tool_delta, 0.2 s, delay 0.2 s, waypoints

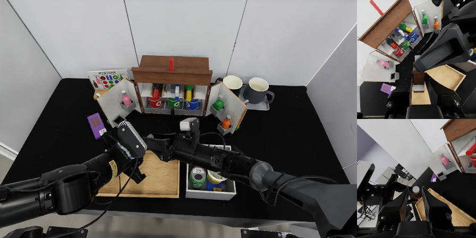R -75 439 237, -93 7 35, 30 68 67, 30. L -111 458 223, 31 68 66, 64 37 -68, 26. Camera 638, 0 82 57, 100 0 0

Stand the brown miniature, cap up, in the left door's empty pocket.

R504500501498501500486 L500501499500500500494
